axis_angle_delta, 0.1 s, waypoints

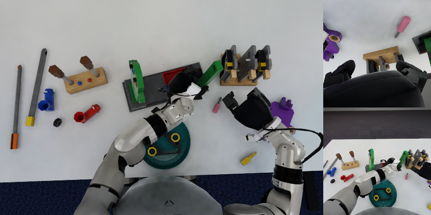R 297 -252 79, 60 -21 -77, 38 92 5, 82, tips -18 32 125, -20 126 123, -48 41 56. L 363 -131 64, 22 -85 -47, 97 26 -1, 27, tips 8 60 124, 10 95 131, 47 35 55. Camera 155 15 692, 20 -1 -98, -3 -100 1

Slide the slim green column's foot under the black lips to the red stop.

right position: -0.1 0.1 0.0; rotation: 0.18 -0.94 0.30 0.2; gripper: 8.8; thumb: 0.0 0.1 0.0; index: 0.0 -0.1 0.0
left position: 0.2 0.2 -0.1; rotation: 0.73 0.45 0.51 0.4; gripper: 4.4; thumb: 0.1 -0.4 0.1; index: 0.1 0.3 0.1
